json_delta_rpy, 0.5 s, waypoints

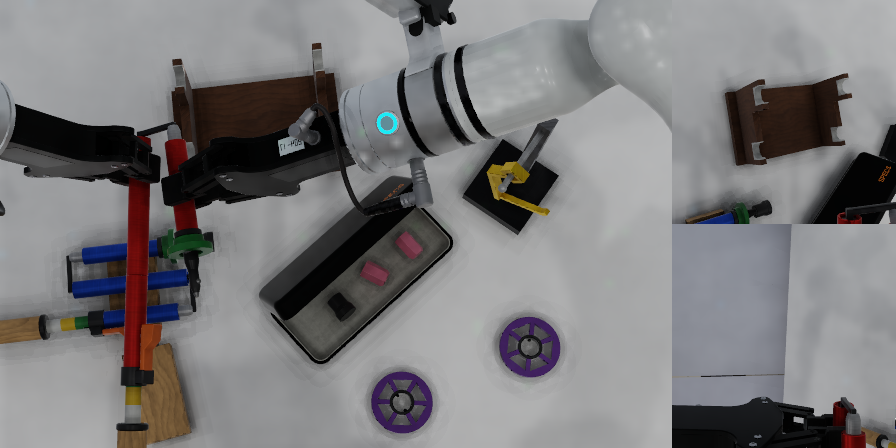R 376 88 220, 1 87 -50, 2 -50 -87, 15. L 403 125 206, 0 -50 -87, -19 -85 49, 15. Camera 152 22 924, 25 -4 -97, -16 -99 0

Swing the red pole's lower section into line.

{"right": {"position": {"x": -23.6, "y": -12.5, "z": 7.9}, "rotation": {"roll": -0.9, "pitch": 0.5, "yaw": 0.7}, "grip": 0.00}, "left": {"position": {"x": 1.0, "y": -1.6, "z": 1.2}, "rotation": {"roll": 8.4, "pitch": -21.5, "yaw": -42.5}, "grip": 0.00}}
